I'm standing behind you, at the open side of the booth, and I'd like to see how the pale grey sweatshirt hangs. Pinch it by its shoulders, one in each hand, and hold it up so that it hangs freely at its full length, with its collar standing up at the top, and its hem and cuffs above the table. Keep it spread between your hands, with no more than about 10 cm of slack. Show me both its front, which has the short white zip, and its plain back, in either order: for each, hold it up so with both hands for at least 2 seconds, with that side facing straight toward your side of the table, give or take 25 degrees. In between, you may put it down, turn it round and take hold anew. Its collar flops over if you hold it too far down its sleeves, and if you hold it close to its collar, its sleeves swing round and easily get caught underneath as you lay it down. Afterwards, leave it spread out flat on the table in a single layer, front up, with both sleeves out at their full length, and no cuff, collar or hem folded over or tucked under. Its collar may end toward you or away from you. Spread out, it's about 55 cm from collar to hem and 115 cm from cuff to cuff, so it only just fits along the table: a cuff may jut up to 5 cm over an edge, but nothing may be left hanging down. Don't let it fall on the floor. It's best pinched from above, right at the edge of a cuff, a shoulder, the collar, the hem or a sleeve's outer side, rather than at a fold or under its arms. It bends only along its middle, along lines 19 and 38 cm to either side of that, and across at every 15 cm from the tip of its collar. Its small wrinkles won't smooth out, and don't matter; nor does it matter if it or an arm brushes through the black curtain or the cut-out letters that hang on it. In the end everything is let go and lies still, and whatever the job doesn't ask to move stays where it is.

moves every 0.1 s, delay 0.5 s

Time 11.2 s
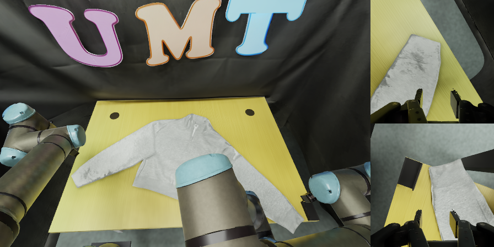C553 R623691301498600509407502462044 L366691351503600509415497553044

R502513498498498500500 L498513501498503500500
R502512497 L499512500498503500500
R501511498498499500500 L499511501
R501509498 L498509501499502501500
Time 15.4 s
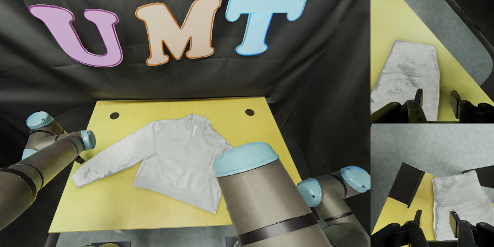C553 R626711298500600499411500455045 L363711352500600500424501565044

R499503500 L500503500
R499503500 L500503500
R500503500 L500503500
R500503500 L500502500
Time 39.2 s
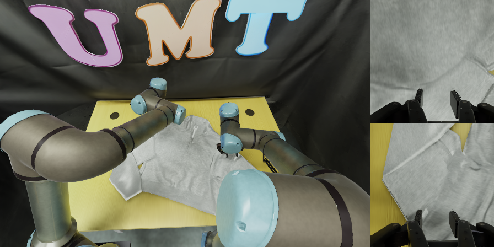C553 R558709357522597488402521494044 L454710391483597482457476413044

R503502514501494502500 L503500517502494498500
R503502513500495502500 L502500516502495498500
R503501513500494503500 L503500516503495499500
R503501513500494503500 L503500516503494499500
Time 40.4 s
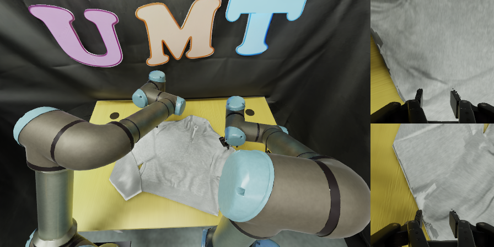C553 R561710370515599494404513473044 L458710408490599488475486404044

R502503511501494503500 L502502514503494498500
R502503511500494503500 L502501513502495499500
R502503509500495502500 L502501512502495499500
R502502509500495502500 L502501511501495499500
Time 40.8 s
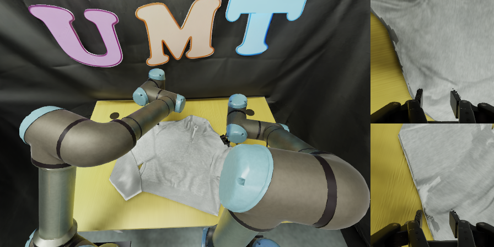C553 R562710374513599495406510468044 L458711412492599489480488403044

R501502505500497501500 L501501507501497500500
R501502505500497502500 L500502506501497500500
R501503505500497502500 L500501506502497499500
R501503506501495502500 L501502507502495499500
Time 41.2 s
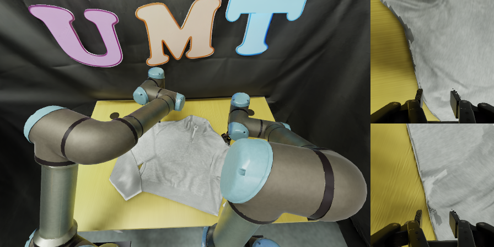C553 R563711378509600497409507459044 L460711418495600492488492401044

R501503505501496502500 L501502507501496499500
R501503505501496502500 L501502506501496499500
R501503504500497502500 L501501506502497499500
R501503504500497501500 L500501505502497499500
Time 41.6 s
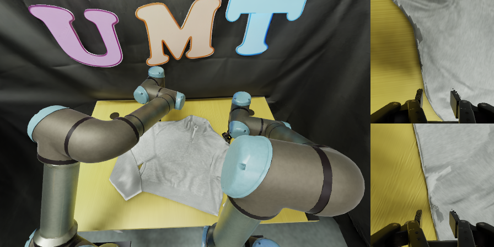C553 R563711380508600497411506455044 L460712421496600494493493400044

R501502504500497501500 L500502504501497500500
R501502503 L500502504
R501502503500498501500 L500501504501498500500
R500502503500498501500 L500500504501498500500
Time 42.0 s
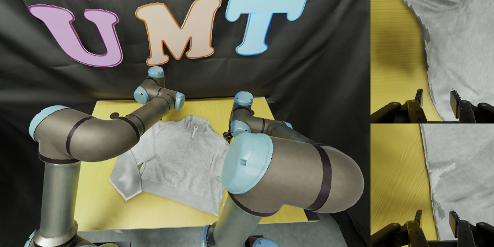C553 R564712382505600499413504450044 L461712423497600495497495400044

R500502503 L500500504
R500502503500498501500 L500500504501498499500
R501502502 L499501503
R501502503500498501500 L499501502501497499500
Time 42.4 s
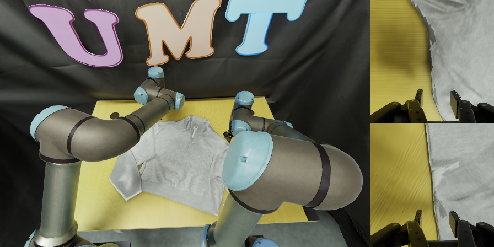C553 R564713383504600499415503448044 L461713424498600497501497400044

R501503502500497501500 L500501502
R500503502500496502500 L500502502501497499500
R500503502501496502500 L500502502501497499500
R500503501501497502500 L500502502501496499500
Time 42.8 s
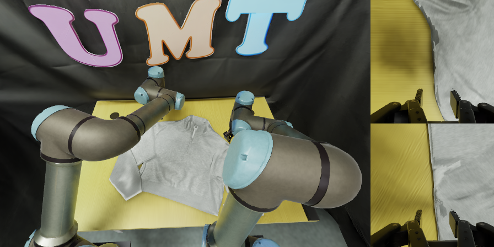C553 R564713384503600499416502446044 L461713425498600498502498400044

R501504501500497501500 L500501502501496500500
R500503501 L500501502
R500503501
hold
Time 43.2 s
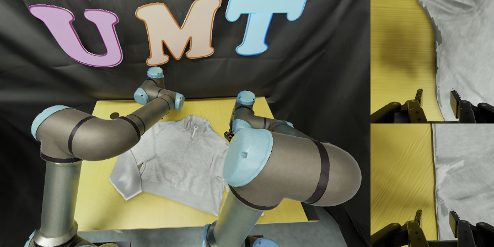C553 R564713385502600499418501443044 L461714426499600498505499400044

hold
hold
hold
hold
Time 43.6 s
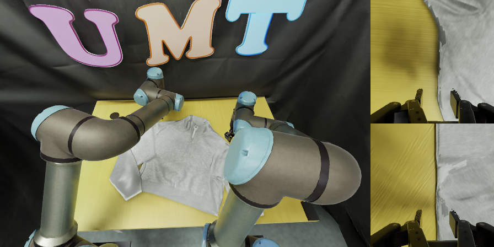C553 R564714385501600500420500440044 L461715427500600500510500400044

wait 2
R499504499 L499505498
R499508499501499501500 L498509497
R499511498 L497511496
R499511498 L497510497501499500500
R499510498 L497509497
R499508499 L497508497
R499507499 L499505498
R499507499 L499506499
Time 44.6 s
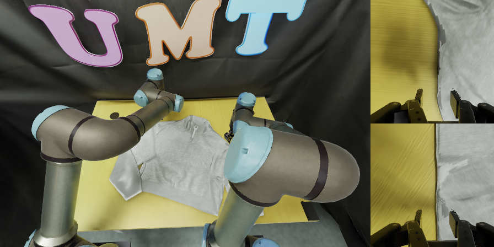C553 R564716385500600500420500439044 L461716426500600500510500400044

R499507498 L499506499
R499506499499499500500 L498507499
R499505499 L498505498
R499505499 L499505499
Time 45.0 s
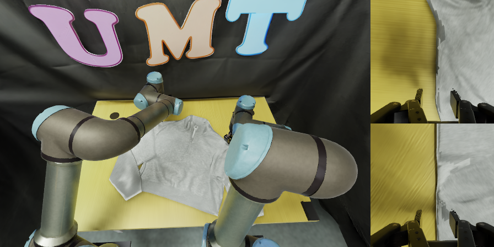C553 R564719385500600501421500439044 L460719425500600500510501401044

R499504499 L499505499
R499504499 L499504500
R499504499 L499504499
R500504499 L499503499
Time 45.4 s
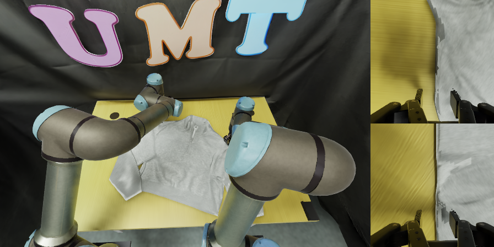C553 R564721384500600500421500439044 L460721425500600501510501401044

R500504499 L499503499
R500503499 L499503499
R499503499 L499504499
R499503499 L499503499
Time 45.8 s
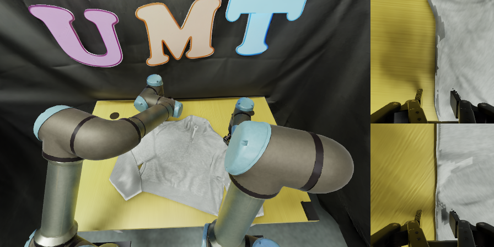C553 R563723384500600500421500438044 L460723425500600501510501401044

R500503499 L499503500
R500503499 L499503500
R500503499 L499503500
R500503500 L499503500
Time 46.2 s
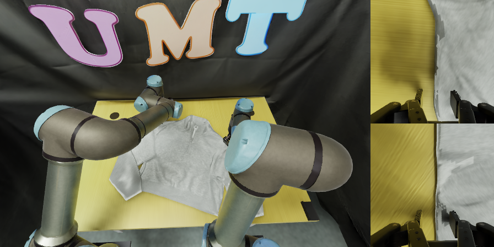C553 R563724384500600500421500438044 L460724424500600501510501401044

R500503499 L499503499
R500503500 L499503500
L499502500
hold
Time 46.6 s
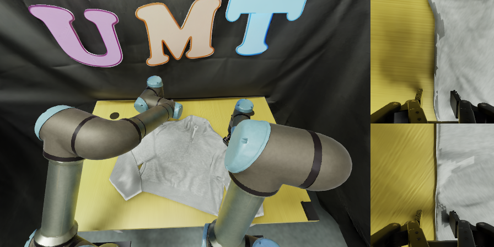C553 R563725384500600500421500438044 L460725424500600501510501401044

R500500499500499500460 L499500500500499499460
R500500499500499500460 L499500500500499499460
R500500499500499500460 L499500500500499500460
R500500499500500500475 L500500500500500500474
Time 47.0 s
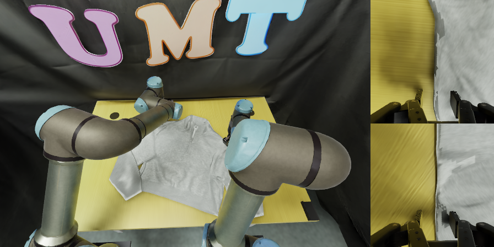C553 R563726384500600500421500438044 L460725424500600501510501401044

R500501499500500500490 L500500500500500500490
R500501499500500500491 L501500500500500500491
R500500499500500500491 L500500500500500500491
hold
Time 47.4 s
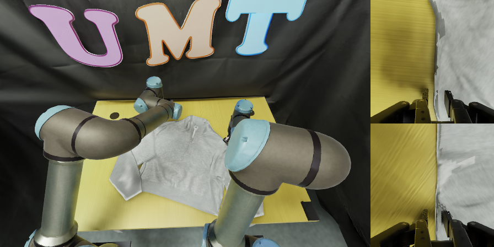C553 R563726384500600500422500438026 L459726424500600501511501401026

hold
hold
hold
hold
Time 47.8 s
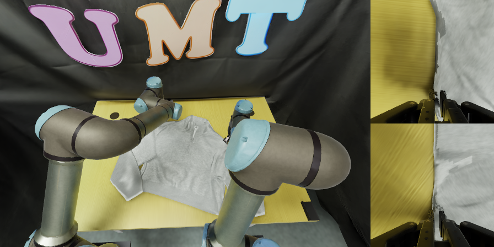C553 R563726384500600500422500438009 L459726424500600501511501401010

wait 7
R500498495501501502491 L500495497
R500495492503501503491 L499490494500500499491
R500494491503501503491 L499488493
R500493493504500502491 L499486493500500498491
R500493493504500503491 L498486492500500498491
R499492492505499504491 L498484490500500497491
R499491493504499504491 L498484491
R499491493504499503491 L498484492501500497491
R500491493504499503491 L498484491
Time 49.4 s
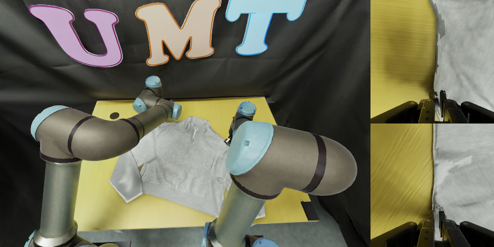C553 R563725382497600503421499438009 L459723422501600500511500401010

R500492492505499503491 L498485490501500497491
R500492493505499503491 L499485490
R499492493504499503491 L499485491501500498491
R499491493504499503491 L498485491501501498491
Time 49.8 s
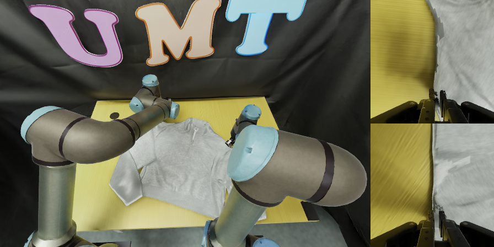C553 R563722379492599508422499437009 L459719419504600500511500401010

R499491492504499503491 L498485490
R500491492504499503491 L498485490500500498491
R500493495503499503491 L499487492
R500493495503498503491 L499488492500500498491
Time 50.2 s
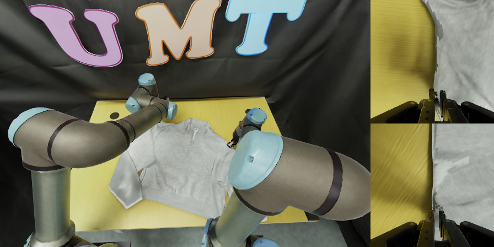C553 R563720377488598513423499436009 L458714416507600501511500401009

R499493494503498503491 L498487491
R499492493504498503491 L498485489501501498491
R499492493504498503491 L498485489
R499491493504498503491 L499486490501501498491
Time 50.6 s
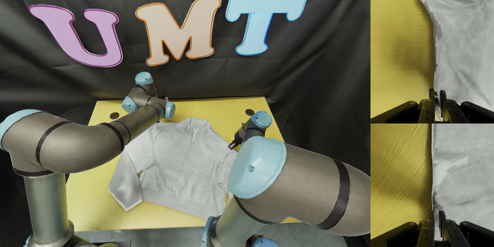C553 R563717374484597517424499435010 L458709412509600501510500401009

R500491493503498503491 L499486490500500498491
R500491493503498503491 L499485489500500497491
R499493495503498502491 L498487491
R499493495503498502491 L498488491
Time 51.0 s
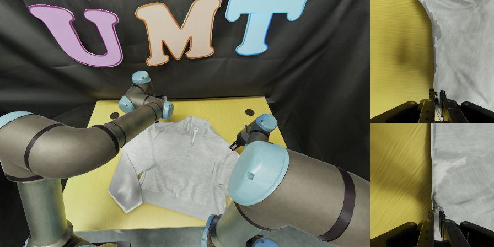C553 R562715372481596520425499434010 L457706409511599501510500401009

R499493495503498502491 L499488491500501499491
R500491493503498503491 L499486489
R499491493503497503491 L499486489500501498491
R499491493503497503491 L498486488
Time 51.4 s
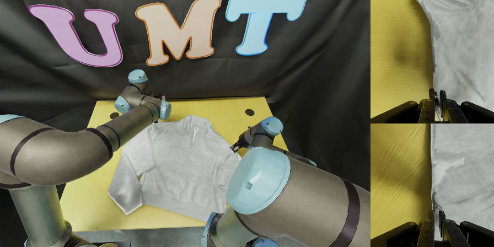C553 R563712369476594524427499431010 L457701405513599501510500400009

R499492494503497503491 L498486488501500498491
R499492494503497503491 L498486488
R499493495502498502491 L499489491501500498491
R499493495502498502491 L499489491
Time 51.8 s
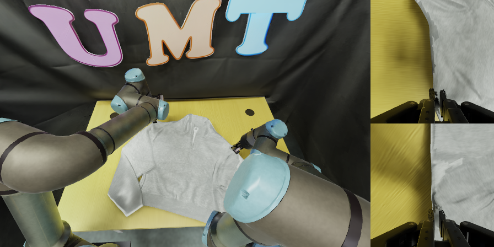C553 R562709368474593526429500430010 L456697402515599501509500400009

R499493494501498502491 L499489490500501498491
R499492493502496503491 L499486488
R499491493502496502491 L499487488
R500491494502496502491 L498487488500500499491
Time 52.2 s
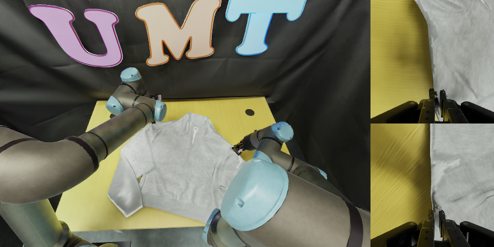C553 R562706365468591529432499427010 L455692398517599502509500400009

R499491494502497502491 L499487488
R499492494502497503491 L499487488500501498491
R499493495502498502491 L499489490
R499484489503494504491 L497478478500501498491
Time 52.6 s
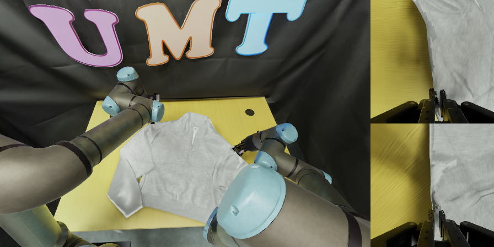C553 R562704363465589529435499424010 L455689394518598502508500400009

R498475483505490506491 L495466466500501497491
R498466479506486508491 L494456455500501497491
R498466479505486507491 L494457454501501497491
R498464480504486506491 L494458454501501498491
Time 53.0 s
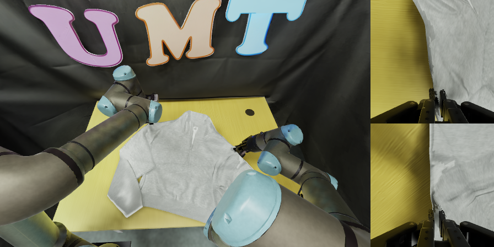C553 R562701362462587530437499422009 L455685390519598501508500400009

R498464479504486505491 L494458453501501497491
R497463479503485505491 L495458454
R497463478502485504491 L495458453
R497462478501485503491 L495458454500500499491
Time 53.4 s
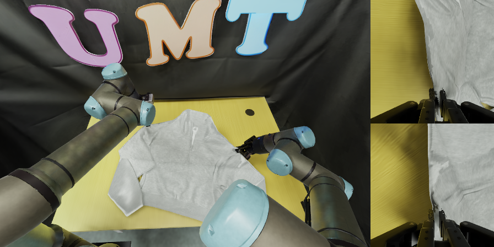C553 R561694356453583529446499416010 L453675380523597501506499400009

R497461477501486503491 L494459453
R496460477501487502491 L495459454
R496460476501487502491 L495458454501500499491
R496459475501488501491 L495457455
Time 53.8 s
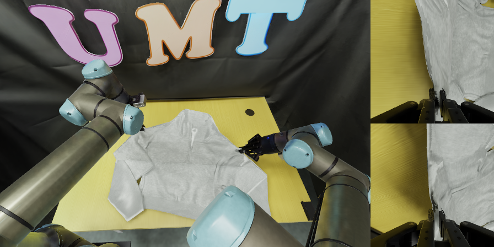C553 R561679348441578522465499406010 L451658361525597501505500400009

R496458473501489501491 L495456455
R495457471501491501491 L496455456
R495456470501492501491 L495454457
R495454468500493500491 L495453459
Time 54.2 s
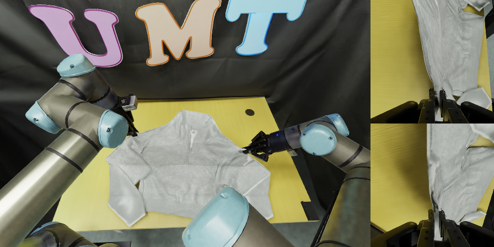C553 R559666339435575512482499402009 L449644344526596501505500400009

R495453467500494500491 L495452460501501499491
R495451466500496500491 L495450462
R496450466 L495450463
R496448468 L496448467
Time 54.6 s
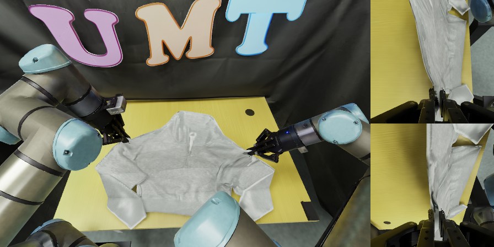C553 R558650329433574503495500400009 L448628328527596502505500400009

R496447469 L496447469
R496456476 L496455476
R497465482 L497464482
R498482492 L498482492
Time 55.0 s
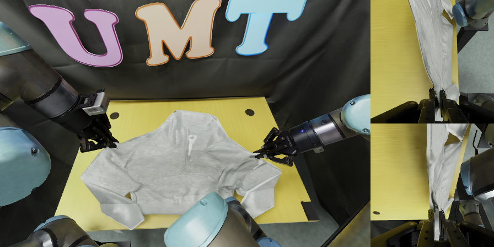C553 R557633317432574499502500400009 L446611314528596502504501400009

R499491497 L500491497
R500500500
hold
hold
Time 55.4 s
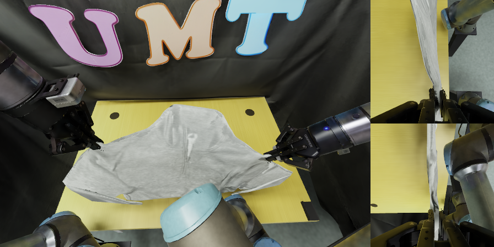C553 R556616307432574499502500400009 L445594303528596502504501400009

hold
hold
hold
hold
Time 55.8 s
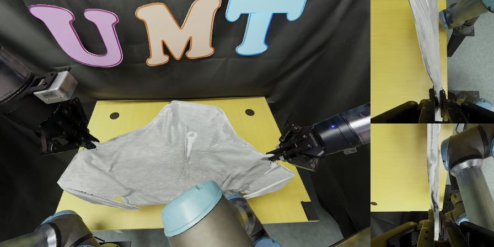C553 R555613306433574499502500400009 L445590302528596502504501400009

hold
hold
hold
hold
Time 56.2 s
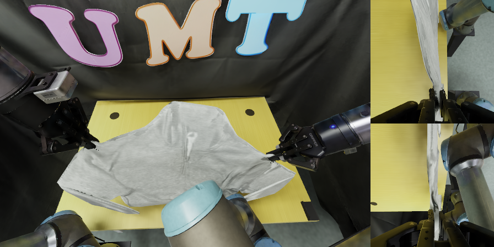C553 R555613306433574499502500400009 L445590302528596502504501400009

hold
hold
hold
hold
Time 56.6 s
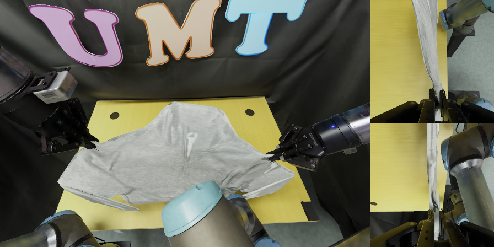C553 R555613306433574499502500400009 L445590302528596502504501400009

hold
hold
hold
hold
